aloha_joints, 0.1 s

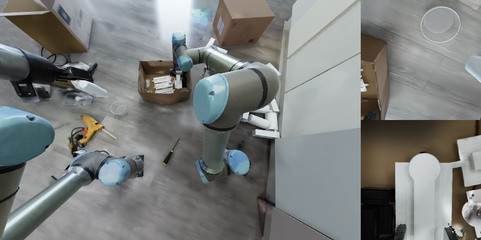R joints 101 -56 84 -118 -90 14, 643 -45 78, -1 0 -100, 4 100 0, 35. L joints 72 -127 113 -103 -82 -16, 372 367 423, 46 1 -89, -2 100 1, 88. Camera 76 6 771, 29 -6 -96, -7 -100 4
[1.265, -2.211, 1.964, -1.797, -1.425, -0.275, 1.00, 1.766, -0.980, 1.467, -2.064, -1.578, 0.244, 0.40]

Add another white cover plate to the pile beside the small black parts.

[1.265, -2.211, 1.964, -1.797, -1.425, -0.275, 1.00, 1.779, -0.982, 1.472, -2.067, -1.578, 0.353, 0.41]
